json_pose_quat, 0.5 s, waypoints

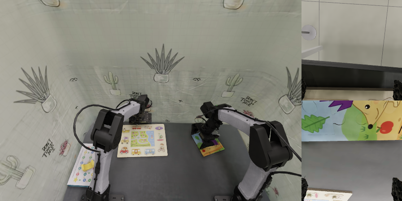R 293 -174 67, -13 32 -94, -95 -31 3, 94. L 447 156 29, 27 1 -96, 4 -100 0, 94. Camera -106 79 825, 68 1 -73, 1 -100 -1
{"right": {"position": [0.293, -0.174, 0.067], "rotation": [0.091, -0.795, 0.581, 0.148], "gripper": 0.094}, "left": {"position": [0.447, 0.156, 0.029], "rotation": [0.003, -0.990, -0.022, -0.138], "gripper": 0.094}}

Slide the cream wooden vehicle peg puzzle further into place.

{"right": {"position": [0.289, -0.176, 0.071], "rotation": [0.086, -0.795, 0.582, 0.148]}, "left": {"position": [0.446, 0.157, 0.025], "rotation": [0.007, -0.990, -0.025, -0.138]}}
